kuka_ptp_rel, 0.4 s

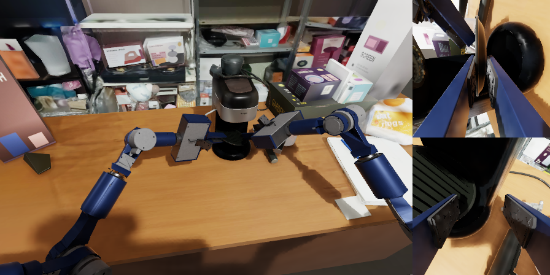R joints -53 63 68 -99 44 70 -14, 677 -201 90, 68 41 -61, 61 -78 15, 54. L joints -118 -115 115 -79 -29 56 127, 647 -84 93, 42 -83 -37, -16 33 -93, 12. Torso joints 548. Base. Head -2 42. Camera 118 -2 557, 75 -4 -66, -5 -100 0

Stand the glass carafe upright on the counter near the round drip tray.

R: PTP_REL {A1 -0.88, A2 -0.38, A3 0.97, A4 -7.00, A5 -5.95, A6 5.76, A7 10.48}
R: GRIP(60.1)
L: PTP_REL {A1 4.83, A2 0.92, A3 1.34, A4 -7.89, A5 1.27, A6 2.60, A7 -1.01}
L: GRIP(0.0)
